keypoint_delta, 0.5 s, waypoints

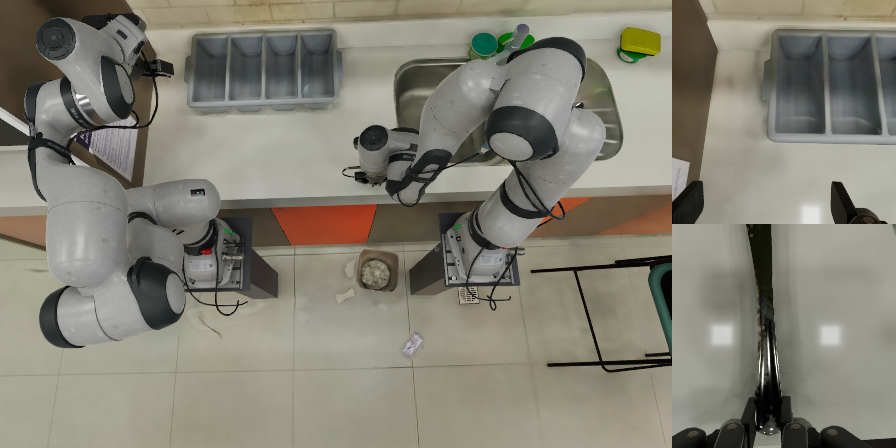R 119 1219 473, 11 99 6, 99 -11 4, 20. L -475 860 626, -1 89 45, 100 -1 4, 89. Camera 1241, -1 96 26, 100 1 0

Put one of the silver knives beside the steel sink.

R499497500487501500512498501 L500500500504500500496500500
